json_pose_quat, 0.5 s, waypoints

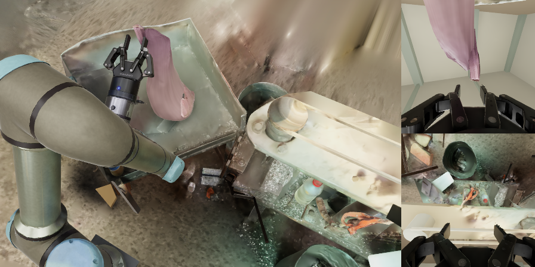R 378 -319 428, 49 1 -87, -2 100 0, 88. L 545 430 370, 90 26 36, -28 96 0, 44. Camera 82 -28 991, 42 23 -88, 48 -88 0
{"right": {"position": [0.378, -0.319, 0.428], "rotation": [0.251, -0.009, 0.968, 0.003], "gripper": 0.088}, "left": {"position": [0.545, 0.430, 0.370], "rotation": [0.817, -0.079, 0.559, 0.117], "gripper": 0.044}}

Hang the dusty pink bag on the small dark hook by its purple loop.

{"left": {"position": [0.533, 0.427, 0.386], "rotation": [0.587, -0.112, 0.798, 0.084]}}
